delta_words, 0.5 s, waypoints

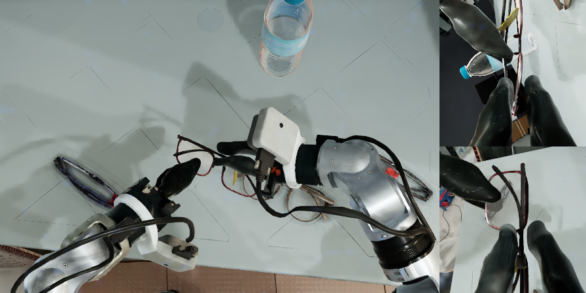R 5 716 203, -91 36 20, 26 13 96, 7. L -37 711 183, 64 36 67, -48 88 -2, 8. Camera 847, 0 96 29, 100 0 0

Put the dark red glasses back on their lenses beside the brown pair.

R right 0 tipaway 0 close 7 L right 2 up 1 tipaway 0 open 22
